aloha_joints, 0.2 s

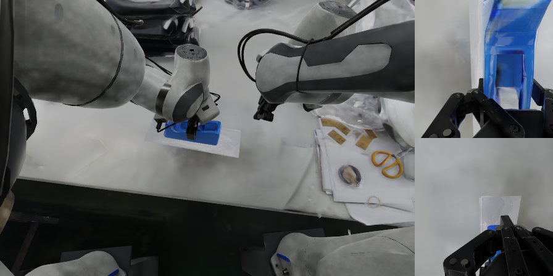R joints 8 -13 1 -152 13 142 -77, 415 -213 173, 3 14 -99, -97 24 1, 1. L joints -38 19 2 -129 -2 148 69, 442 -7 61, 0 0 -100, 97 -25 0, 67. Camera 71 2 695, 46 -7 -88, -8 -100 4
[-0.665, 0.333, 0.043, -2.258, -0.039, 2.582, 1.213, 0.76, 0.144, -0.225, 0.026, -2.647, 0.220, 2.478, -1.341, 0.01]

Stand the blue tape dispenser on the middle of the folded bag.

[-0.658, 0.377, 0.038, -2.237, -0.050, 2.600, 1.225, 0.31, 0.144, -0.225, 0.026, -2.647, 0.220, 2.478, -1.341, 0.01]
